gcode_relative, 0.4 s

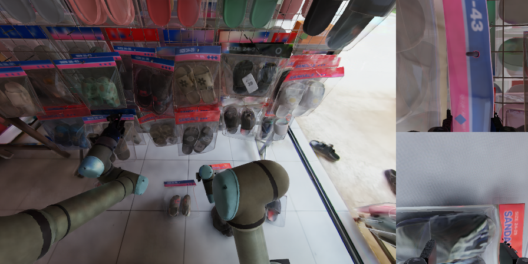R 533 -157 136, 26 -23 -94, 97 3 26, 66. L 690 349 618, 99 -1 -13, 13 0 99, 38. Camera 167 -13 1150, 61 -5 -79, -5 -100 2

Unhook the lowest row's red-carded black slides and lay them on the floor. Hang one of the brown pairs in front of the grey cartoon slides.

T1 G91 G1 X-13.8 Y106.5 Z-1.6 A-7.2 B-2.6 C-1.8 S65.4
T2 G91 G1 X6.6 Y0.4 Z-3.9 A0.0 B0.0 C0.0 S0.2
